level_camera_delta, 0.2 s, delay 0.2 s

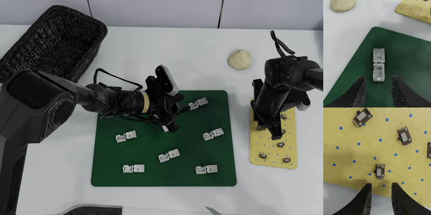R 251 835 439, 1 100 -2, 16 -2 -99, 22. L 49 821 490, 76 57 32, 39 1 -92, 29. Camera 866, -1 86 50, 100 1 0

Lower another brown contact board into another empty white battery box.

R520494504503501500500 L506506504499500501501
